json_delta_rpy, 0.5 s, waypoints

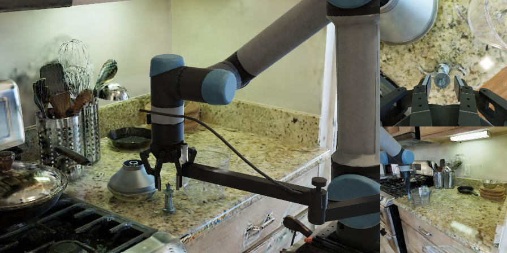R 407 230 79, 0 0 -100, -66 -75 0, 36. Camera -476 1146 620, 63 -71 -30, -75 -66 0

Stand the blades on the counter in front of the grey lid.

{"arm": {"position": {"x": 0.5, "y": -0.5, "z": 36.4}, "rotation": {"roll": 0.0, "pitch": 0.1, "yaw": 0.0}, "grip": 1.00}}
